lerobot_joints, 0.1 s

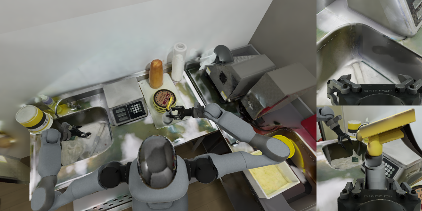R joints -117 -12 74 124 78 -12 -34, 384 -80 524, 25 87 -43, 96 -28 0, 45. L joints 128 -23 -88 -92 -30 29 63, 373 541 322, 46 -33 -83, -58 -81 0, 101. Camera -110 -6 1523, 49 -1 -87, -5 -100 -1
{"right_j1.pos": -116.8, "right_j2.pos": -11.8, "right_j3.pos": 74.3, "right_j4.pos": 123.6, "right_j5.pos": 77.6, "right_j6.pos": -11.8, "right_j7.pos": -34.0, "right_grip.pos": 44, "left_j1.pos": 128.1, "left_j2.pos": -23.5, "left_j3.pos": -88.0, "left_j4.pos": -91.6, "left_j5.pos": -30.4, "left_j6.pos": 28.9, "left_j7.pos": 63.0, "left_grip.pos": 99}

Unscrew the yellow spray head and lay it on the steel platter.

{"right_j1.pos": -118.1, "right_j2.pos": -14.3, "right_j3.pos": 74.3, "right_j4.pos": 121.9, "right_j5.pos": 78.1, "right_j6.pos": -10.4, "right_j7.pos": -34.3, "right_grip.pos": 0, "left_j1.pos": 128.1, "left_j2.pos": -23.5, "left_j3.pos": -88.0, "left_j4.pos": -91.6, "left_j5.pos": -30.4, "left_j6.pos": 28.9, "left_j7.pos": 63.0, "left_grip.pos": 100}
